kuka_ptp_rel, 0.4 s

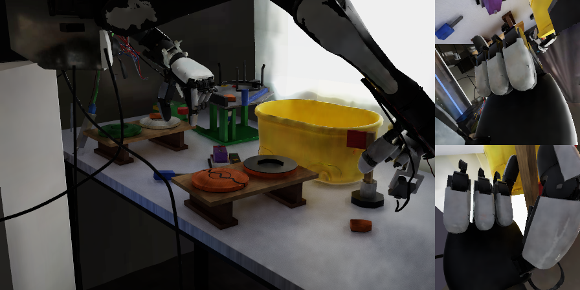R joints -67 -65 109 -22 65 20, 459 -302 83, -25 87 -43, -96 -27 2, 29, tips 34 101 74, 35 47 79, 22 77 10, 38 76 -3, 52 74 -17. L joints 39 -51 69 79 -60 -2, 316 151 105, -63 -18 -76, 21 -98 5, 69, tips 30 -115 77, 31 -21 80, 21 -71 12, 36 -70 -1, 51 -70 -13. Camera -400 -886 438, 60 74 -30, 78 -63 0

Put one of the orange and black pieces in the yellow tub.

R: PTP_REL {A1 -2.25, A2 -1.82, A3 7.95, A4 -0.96, A5 4.02, A6 6.02}
R: GRIP(55.7)
R: SET_thumb({thumb_x -0.9, thumb_y 8.3, thumb_z 1.4})
R: SET_index({index_x -0.3, index_y -8.3, index_z 2.2})
L: GRIP(54.9)
L: SET_thumb({thumb_x 1.1, thumb_y 5.7, thumb_z -0.5})
L: SET_index({index_x 1.1, index_y -5.5, index_z -0.7})
